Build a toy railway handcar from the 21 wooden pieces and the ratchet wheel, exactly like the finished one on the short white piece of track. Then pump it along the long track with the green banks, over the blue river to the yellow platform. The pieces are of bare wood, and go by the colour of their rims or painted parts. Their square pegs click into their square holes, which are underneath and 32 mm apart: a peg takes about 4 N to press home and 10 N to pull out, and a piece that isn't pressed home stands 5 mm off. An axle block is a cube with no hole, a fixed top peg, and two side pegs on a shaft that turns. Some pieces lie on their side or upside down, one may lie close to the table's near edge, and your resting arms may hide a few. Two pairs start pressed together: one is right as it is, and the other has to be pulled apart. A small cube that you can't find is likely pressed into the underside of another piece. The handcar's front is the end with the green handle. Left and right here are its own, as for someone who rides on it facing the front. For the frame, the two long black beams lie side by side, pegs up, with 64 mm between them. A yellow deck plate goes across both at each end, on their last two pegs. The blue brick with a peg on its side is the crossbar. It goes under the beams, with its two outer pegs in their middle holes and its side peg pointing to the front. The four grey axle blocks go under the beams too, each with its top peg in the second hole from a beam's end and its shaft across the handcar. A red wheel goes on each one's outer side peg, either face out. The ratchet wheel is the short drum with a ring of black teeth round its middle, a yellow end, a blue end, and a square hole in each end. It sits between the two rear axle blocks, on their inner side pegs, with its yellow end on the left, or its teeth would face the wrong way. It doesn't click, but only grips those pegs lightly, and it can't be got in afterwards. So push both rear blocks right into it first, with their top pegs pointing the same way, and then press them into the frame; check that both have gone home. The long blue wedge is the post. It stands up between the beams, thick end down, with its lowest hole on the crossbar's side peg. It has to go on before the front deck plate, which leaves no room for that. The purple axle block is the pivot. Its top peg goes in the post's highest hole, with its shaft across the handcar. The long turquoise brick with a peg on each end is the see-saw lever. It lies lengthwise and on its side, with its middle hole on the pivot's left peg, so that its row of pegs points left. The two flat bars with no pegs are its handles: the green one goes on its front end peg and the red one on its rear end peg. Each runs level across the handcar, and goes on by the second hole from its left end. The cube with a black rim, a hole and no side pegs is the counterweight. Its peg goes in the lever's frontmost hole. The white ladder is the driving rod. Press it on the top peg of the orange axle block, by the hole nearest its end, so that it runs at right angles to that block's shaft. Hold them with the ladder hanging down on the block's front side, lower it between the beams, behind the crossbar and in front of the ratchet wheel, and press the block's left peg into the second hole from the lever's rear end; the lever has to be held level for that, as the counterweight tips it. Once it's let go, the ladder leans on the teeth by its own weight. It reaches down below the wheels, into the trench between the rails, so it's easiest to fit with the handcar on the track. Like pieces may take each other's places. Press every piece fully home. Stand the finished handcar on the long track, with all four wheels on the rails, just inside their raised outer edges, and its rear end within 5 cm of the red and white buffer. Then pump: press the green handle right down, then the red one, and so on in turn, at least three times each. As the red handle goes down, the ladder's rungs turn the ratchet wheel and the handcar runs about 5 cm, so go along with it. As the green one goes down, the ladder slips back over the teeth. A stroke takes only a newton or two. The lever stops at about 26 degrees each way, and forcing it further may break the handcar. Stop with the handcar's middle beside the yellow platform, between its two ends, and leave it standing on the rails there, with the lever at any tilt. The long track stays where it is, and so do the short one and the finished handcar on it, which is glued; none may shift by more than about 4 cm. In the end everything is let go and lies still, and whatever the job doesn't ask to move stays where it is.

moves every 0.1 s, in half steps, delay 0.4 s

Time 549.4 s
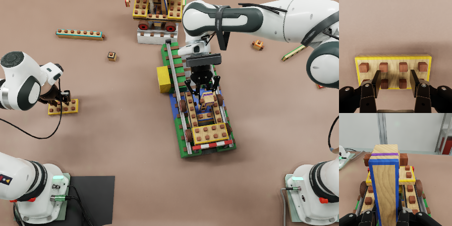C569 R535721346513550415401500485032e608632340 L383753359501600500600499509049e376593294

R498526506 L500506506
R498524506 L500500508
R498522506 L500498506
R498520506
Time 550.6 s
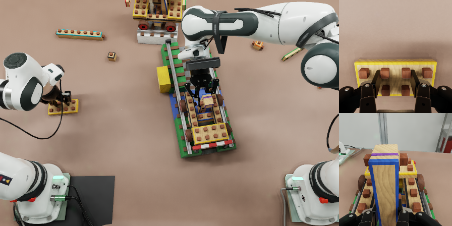C569 R535727346513550414401499484032e607636342 L382756360500600500600500509049e377594299

R504496498
R504498498
hold
L502498498498500500460
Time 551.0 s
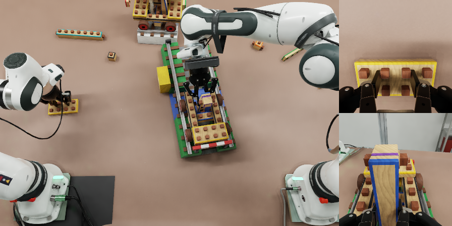C569 R534727347514550415401499484032e606636342 L382756360500600500600500509049e377594299

L502498498498500500460
L500498498498500500460
L498500498498500500460
L498498498500500500460
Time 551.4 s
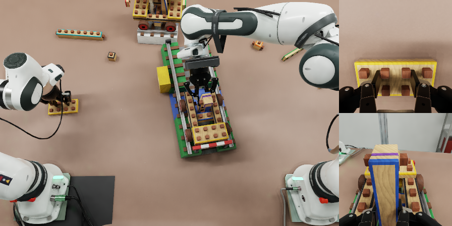C569 R534726347514550414401499483032e606636342 L382756360500600500600500509048e377594299

L498498498500500500460
L498498500
L498498498
L498498498
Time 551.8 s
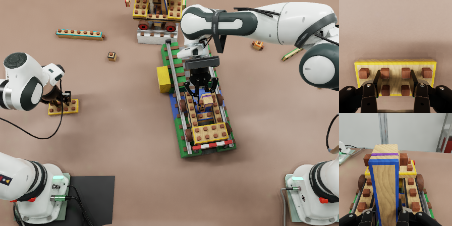C569 R534726347514550414401499483032e606636342 L382756360500600500600500509045e377594299

L498498498
L498498498
L498498498
L498498498
L498498500
L498498500
R502498498 L500498500
R502498496 L500500500
R502498494
R502498494
R500496494
R500496494
R498494494
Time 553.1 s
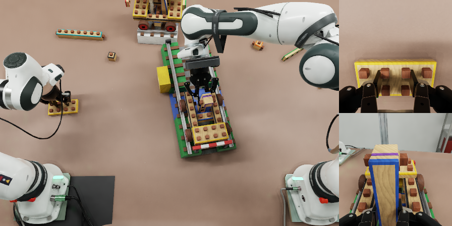C569 R535726347514550414401499483032e606636342 L382756359500600499600500509045e377594298

R498494494
R498494494
R498494494
R498494492
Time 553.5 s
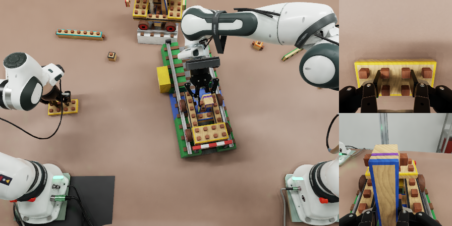C569 R535727346514549414401499483032e606636342 L382756359500600499600500509045e377594298

R498494492
R498494490
R498492488
R498492488
R498492490
R498492494
R498492496
R498492496
R498492496
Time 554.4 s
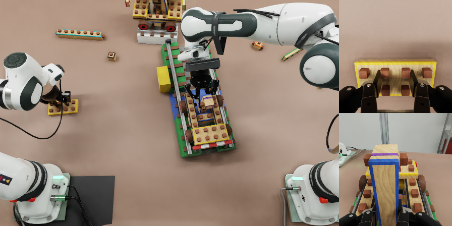C569 R535727345515548414402500483032e607636342 L382756359500600499600500509045e377594298

R498494496
R498496498
R496498498
hold
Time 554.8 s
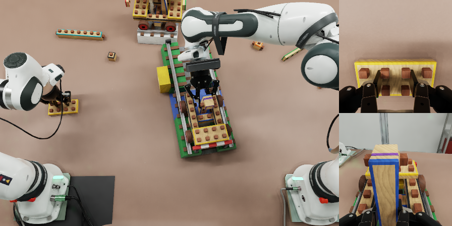C569 R536727344515549414401500483032e607635341 L382756359500600499600500509045e377594298

hold
hold
hold
hold
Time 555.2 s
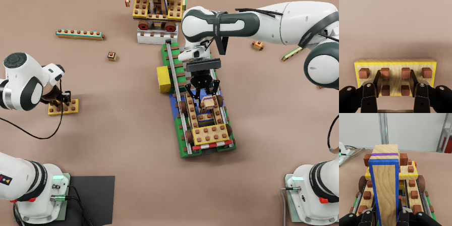C569 R535726344514550415401499484032e607634341 L382756360500600500600500509045e377594298

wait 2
R502504500
R502504500
R502504500
R502504500
R502504498
R502504496
R502504496
R502504494
R502504492
R502504492
R502504490
R502504490
R502504490
R502504492
R502504496
R502504498
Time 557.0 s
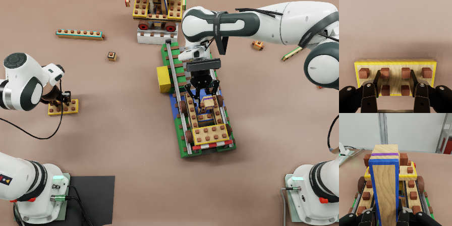C569 R535726344514550414401499484032e608634341 L382756360500600500600500509045e377594298

R502504498
hold
hold
hold
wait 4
